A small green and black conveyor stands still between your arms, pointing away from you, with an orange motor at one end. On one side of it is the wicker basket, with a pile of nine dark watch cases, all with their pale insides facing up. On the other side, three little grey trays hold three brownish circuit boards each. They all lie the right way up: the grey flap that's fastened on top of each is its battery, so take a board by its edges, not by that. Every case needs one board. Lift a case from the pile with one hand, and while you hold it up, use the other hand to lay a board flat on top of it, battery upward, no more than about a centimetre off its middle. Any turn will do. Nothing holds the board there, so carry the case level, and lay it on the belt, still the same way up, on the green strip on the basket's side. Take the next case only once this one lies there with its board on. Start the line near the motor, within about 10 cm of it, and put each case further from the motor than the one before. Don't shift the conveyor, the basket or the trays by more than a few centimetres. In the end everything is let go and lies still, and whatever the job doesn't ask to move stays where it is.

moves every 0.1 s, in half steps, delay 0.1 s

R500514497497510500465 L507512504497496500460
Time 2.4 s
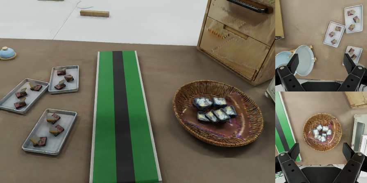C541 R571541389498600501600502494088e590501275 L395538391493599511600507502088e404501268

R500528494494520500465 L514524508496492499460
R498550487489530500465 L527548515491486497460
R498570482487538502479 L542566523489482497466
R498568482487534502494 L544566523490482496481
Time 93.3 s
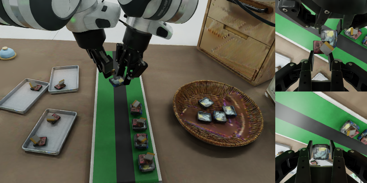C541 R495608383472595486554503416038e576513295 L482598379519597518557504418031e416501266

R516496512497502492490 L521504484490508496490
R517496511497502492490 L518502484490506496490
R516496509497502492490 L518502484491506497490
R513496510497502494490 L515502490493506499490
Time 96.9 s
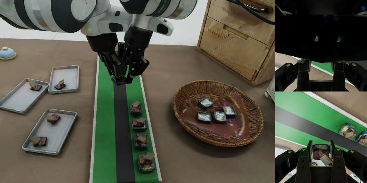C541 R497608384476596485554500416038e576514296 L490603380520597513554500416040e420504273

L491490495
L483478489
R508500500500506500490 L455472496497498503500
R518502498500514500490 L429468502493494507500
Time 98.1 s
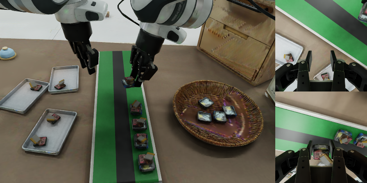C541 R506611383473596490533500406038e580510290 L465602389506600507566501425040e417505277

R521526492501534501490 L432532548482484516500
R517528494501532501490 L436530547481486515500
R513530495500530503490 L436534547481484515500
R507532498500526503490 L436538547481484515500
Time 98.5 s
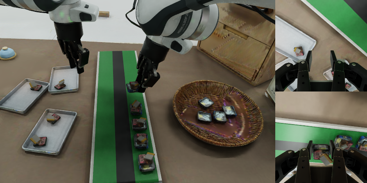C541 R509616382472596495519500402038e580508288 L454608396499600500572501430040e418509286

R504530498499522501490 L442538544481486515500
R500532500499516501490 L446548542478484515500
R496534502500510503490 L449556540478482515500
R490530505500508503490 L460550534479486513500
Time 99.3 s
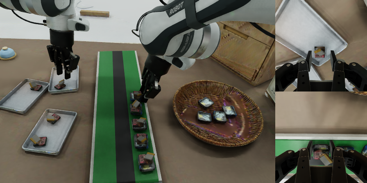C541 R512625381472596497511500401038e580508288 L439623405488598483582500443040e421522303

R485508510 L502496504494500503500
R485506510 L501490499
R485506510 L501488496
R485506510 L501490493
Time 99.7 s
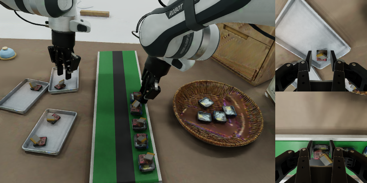C541 R511625381472596498510500401038e580509289 L440623406487598482583500444040e421525305

R486506509499502501514 L501494496
R486506509499502501509
R489506509499500501509 L504502498
R490506507499500501506 L504504498
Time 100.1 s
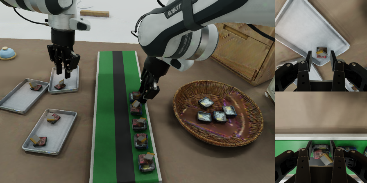C541 R510625381471596498509500400049e579509289 L439622405487597480583500444040e421525306

R497502506
R503498503
R504498501
R506498500
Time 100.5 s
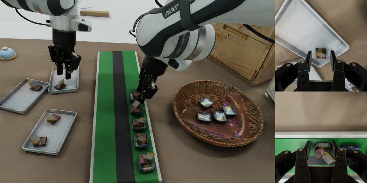C541 R509625382471596498509501400047e579510290 L440622405486597480582500443040e422525306

R506498497
R507498496
R507498496
R507498496
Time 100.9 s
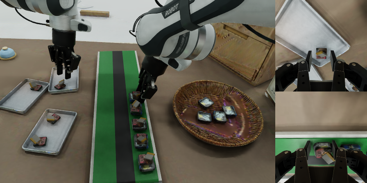C541 R509625382471596498509501400047e579510290 L440622405486597480582500443040e422525306

R508484497
R510470495
R520442497500494500505
R530416495499490501505
R532412492499488501505
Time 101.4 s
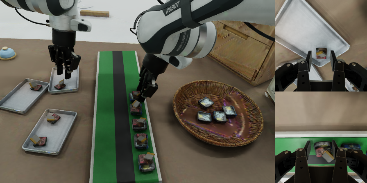C541 R510622383470596498509501400051e580509289 L440622405486597480582500443040e422525306

R553418490500484503500
R569432488499478504500
R576444487499476504500
R589460488499476504500
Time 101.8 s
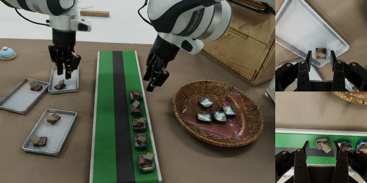C541 R518612384469595495517501401052e583506285 L440622405487597480582500443040e422525306

R593472489499476504500
R589480488497476506500
R592486485497476506500
R594488485497474506500
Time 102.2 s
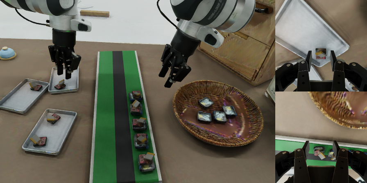C541 R532610385468594491527500404052e586505284 L440622405487597480582500443040e422525306

R589486485499476504500
R589486485497474506500
R590486486497474506500
R583486488497476506500
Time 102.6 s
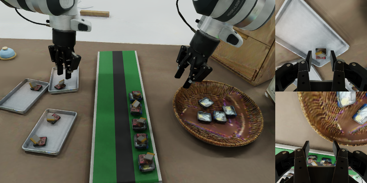C541 R544611385467594487536500407052e589505284 L440622405487597480582500443040e422525306

R586494491497476506500
R586504494497474506500
R582510495497474506500
R571520498497476506500
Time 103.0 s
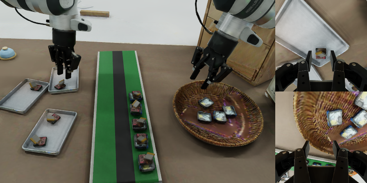C541 R559612384466592483546500411052e593506285 L440622405487597480582500443040e422525306

R558526500497478503500
R545528499497480503500
R538524498497480500500
R532518498497482500500
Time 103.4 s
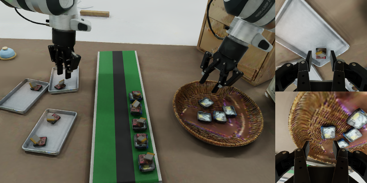C541 R566617385465591480553501415052e595507288 L440622405487597480582500443040e422525306

R527510498497486500500
R524508498499486499500
R523508497499486499500
R521508495499486499500
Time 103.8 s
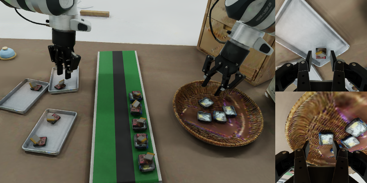C541 R569620385465591478556501417052e596509290 L440622405487597480582500443040e422525306

R521510495497486500500
R523508497497486500500
R520504497497488497500
R517498497497490497500
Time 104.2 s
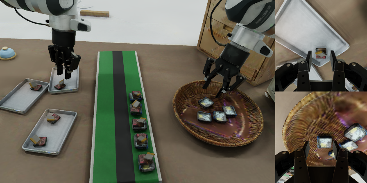C541 R570622385465591476559501419052e597510292 L440622405487597480582500443040e422525306

R513494495499492499500
R511492497499494499500
R511492494499494499500
R511494494499494499500
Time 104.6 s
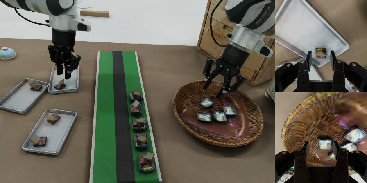C541 R570622385466591475560501420052e597510293 L440622405487597480582500443040e422525306

R510494495
R506496497
hold
hold
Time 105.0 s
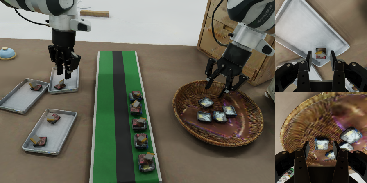C541 R572621384467591474562500421052e597510292 L440622405487597480582500443040e422525306

hold
hold
hold
hold
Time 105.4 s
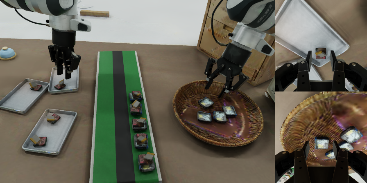C541 R571621384467591474562500422052e598510293 L440622405487597480582500443039e422525306

hold
R497510497 L499510499
R493520493 L496520496
R488534489 L494534494
R485544486 L493542490
R486544489 L494538492
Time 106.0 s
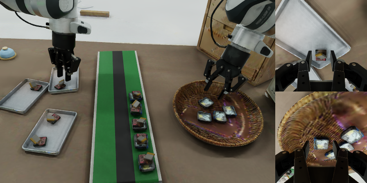C541 R570624383466590472562499422052e598511293 L439626404487597480582500443039e422525306

R486538495 L496532493
R490526499506502497500 L497518497
R494516503506502497500 L499510501
R496510504506502497500 L500504503
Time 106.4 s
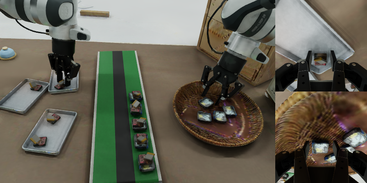C541 R569627381466590471563498422052e598511294 L439630403487597480582500443039e422525306

R497510506506502497500 L500502503
R497510506506502497500 L500502503
R497510506506502497500 L500502503
R499508501 L499502504
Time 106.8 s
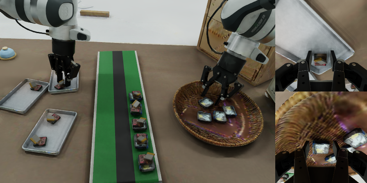C541 R569628382467590473562499422052e598511294 L439630403487597480582500443039e422525306

R500504500 L500502503
R501502499501502499460 L500502503500500500460
R504498498501502499460 L500502503500500500460
R504496498501502499460 L500502503500500500461
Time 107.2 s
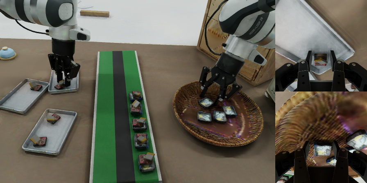C541 R568628383467591474562500422037e597511294 L439630403487597480582499443025e422525306

R504498496500502500463 L500502503500500500475
R503500494500502500464 L500502503500500500475
R501500496500500500464 L500502503500500500475
R500500497500500500464
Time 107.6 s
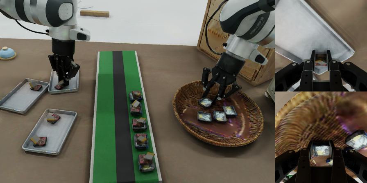C541 R569628382468591474562500422036e597511294 L439630403487597480582499443025e422525306

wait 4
R497484500 L500488503
R497470500 L500476503
R494440500499506501490 L500456503500490500490
R492414500499512501490 L500440500499480501490
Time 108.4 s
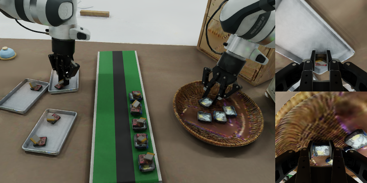C541 R569627382468591475562500421036e597510292 L439629404487597481582500443025e421525306

R477398498497520503490 L501428493497464500490
R463392498497528503490 L501422487496452502490
R442406500496530504490 L501418484496444502490
R422422501494532503490 L502418483494442503490
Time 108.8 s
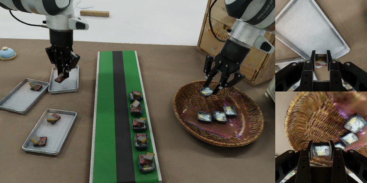C541 R566613384465592481551502414036e595506286 L439620406492598480591499459025e421524305

R438452496494522503490 L502438483496456504490
R428472498494522503490 L508440480496456504490
R421482502496526504490 L515440478494452503490
R436488506497522503490 L512448478496462502490
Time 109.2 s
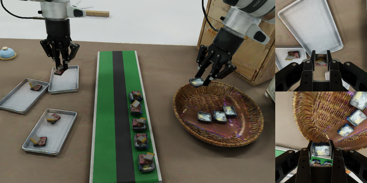C541 R555608384463591484540500408036e592505283 L440613406497598478598499480025e420523305

R428492509500524503490 L518444478496458502490
R420492512500526503490 L523442475496452504490
R435492510500522503490 L521452475496462504490
R427492510500524503490 L528452474496460504490
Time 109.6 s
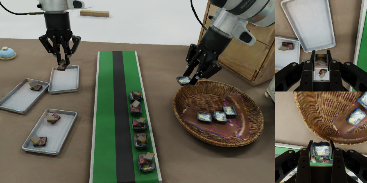C541 R545608385461591488529500404036e590504282 L443607405502598478600498499025e420522304

R420492512500528503490 L537452472494454503490
R435490510499522504490 L530460474494462503490
R425492509499522504490 L536462474496458504490
R417490512499526504490 L543464472496452504490
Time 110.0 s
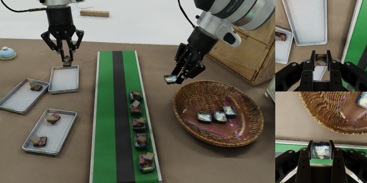C541 R536608386460591492518500402036e588504282 L448604405506597478599497517025e420521302

R434492512500522503490 L535470472496462504490
R423494512500524503490 L540472472496458504490
R417494515499526504490 L544476471496454504490
R432494513499522504490 L535480472497462503490
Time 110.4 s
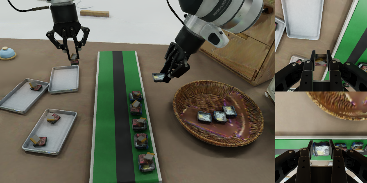C541 R526607387460592498506501400036e585504281 L454601403510597478593498536025e421521301

R424496513499522504490 L539482474497458503490
R417500518499526504490 L543484472499452504490
R431500517499522504490 L533488474500460503490
R423502518499522504490 L539488471500458503490
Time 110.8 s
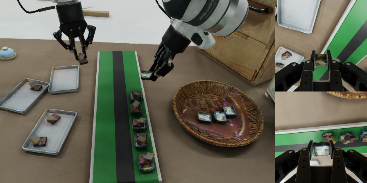C541 R515606387459591503494501400036e583504281 L461600402514597480585499552025e422520300

R416502522497526503490 L544486471500452503490
R433502522497520503490 L532486472500460503490
R424502522499522501490 L537486469500458503490
R421500528499524501490 L540486469500454503490
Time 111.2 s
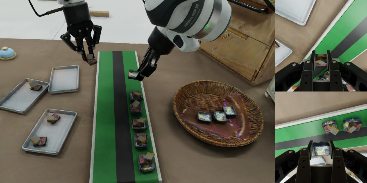C541 R506607388459591508483501401036e580505282 L467600401517597483574499567025e424518298

R434500529499520501490 L532488472500460503490
R441500527499518501490 L537488469499456501490
R453500527499516501490 L539490471499454501490
R467500526499514501490 L530490471499460501490
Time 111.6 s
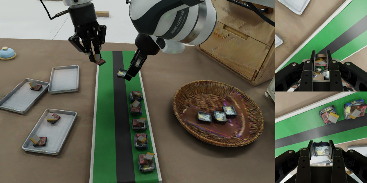C541 R498607388460591512473501404036e578506283 L474600400520597486560499580025e425517295

R475500523499508501490 L529490472500464503490
R484500523 L526490472500466503490
R486500523 L523490473501466501490
R488500524 L521490473500470500490
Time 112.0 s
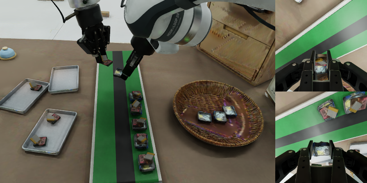C541 R497606389461591513470501405036e577507284 L479600399522597489547499588025e426516293

R488502522 L513490474500476500490
R488502519 L512490476499476501490
R490502510 L512490476499476501490
R493502504 L515490476500476503490
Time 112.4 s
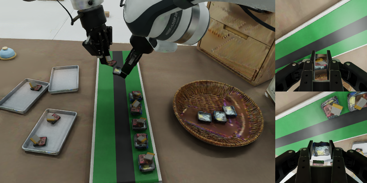C541 R496607392460591514469501405036e577508285 L481600398523597491539500592025e426515292

L514490477501478501490
R500498494 L508490477501482501490
R501496493 L501490479501488501490
R503496491 L495490479500490500490
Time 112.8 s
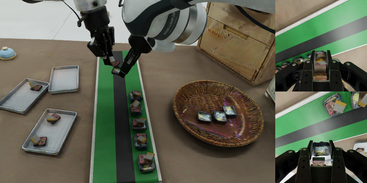C541 R495607392460591514469501405036e576508287 L484600397523597493533499594025e427514291

R503498491 L494490480499492501490
R504498493 L495490482499492501490
R503496494 L498490482499492501490
R503496494 L500490483
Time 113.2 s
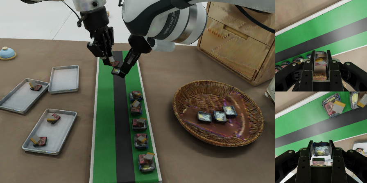C541 R495607392460591513470500405036e576508287 L483600396523597493531500595025e427514290

R504496496 L500492486
R503496497 L498496493
R503498497
R503500497
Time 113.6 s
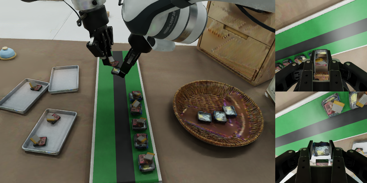C541 R495607392460591513470500405036e577508286 L483598394523597493529500596025e426512288

R503502497 L502504504
R503502497 L502502504
R504502498 L502502504
R504502498 L502502504
R503502497 L503502503
L503502503
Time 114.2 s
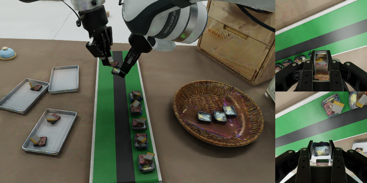C541 R495607392460591513470500405036e577508286 L483599394523597493529500596025e426512288

L503502503
L502502504
L502502504
L502502504
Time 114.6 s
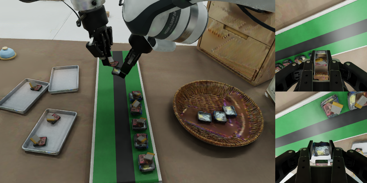C541 R495607391460591513470500405036e577508286 L483599394523597493529500596025e426512288

L502500504
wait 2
L502498504
L514500500
L525500494
L534510491
L535518489
L525522494500500500490
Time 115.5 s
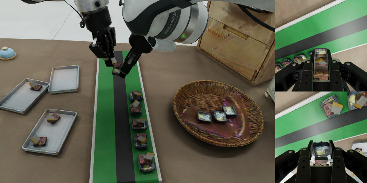C541 R495607391460591513470500405036e577508286 L487600393523597493530500595025e427513288

L514522497
L504514498
L499506499
L497502497
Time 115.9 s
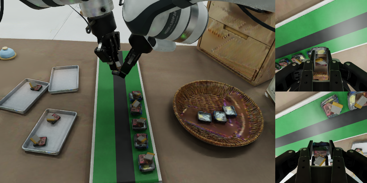C541 R495607391460591513470500405036e577508286 L489602393523597493530500595025e428514289

L498498496
L498500496
L498500496
L498500496500498500514
L498500496500498500509
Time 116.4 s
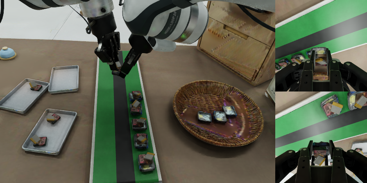C541 R495607391460591513470500405036e577508286 L489602394523597493530500595025e429514289

L497500494500500500509
L497500494500500500505
L497498494
L498498496
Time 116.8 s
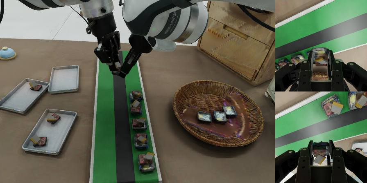C541 R495607391460591513470500405036e577508286 L488603394523597493530500595034e428514289

L498496496
L498496496
L499498499
L499498499
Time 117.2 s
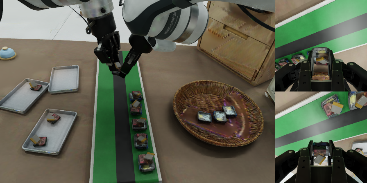C541 R495607391460591513469500405036e577508286 L488602393523597493530500595034e428513288

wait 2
L492492503
L483480506
R513502507500484500490 L468474502500510500500
R524502512500468500490 L453470497500518500500
